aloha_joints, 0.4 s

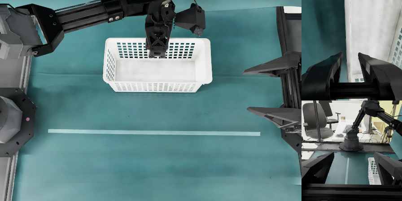R joints 0 -57 68 -3 -14 1, 4 -182 332, 0 100 6, 100 0 2, 67. L joints 27 39 -26 -3 81 28, 224 4 88, -9 4 -99, -100 0 9, 26. Camera -160 10 818, 28 1 -96, 1 -100 -1
[0.463, 0.681, -0.446, -0.052, 1.419, 0.485, 0.38, 0.000, -1.003, 1.189, -0.045, -0.243, 0.022, 1.00]

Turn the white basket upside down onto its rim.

[0.390, 0.358, -0.158, 0.151, 1.151, 0.327, 0.38, -0.071, -0.987, 1.229, -0.135, -0.295, 0.061, 0.98]
